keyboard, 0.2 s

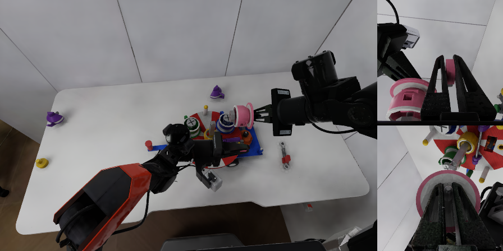R 176 425 281, -46 79 41, 2 47 -88, 7. L 140 469 207, 100 -3 1, 3 100 -9, 8. Camera 688, 0 86 51, 100 0 0

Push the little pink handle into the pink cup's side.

R> x7 L> a2 r24 w6 x8
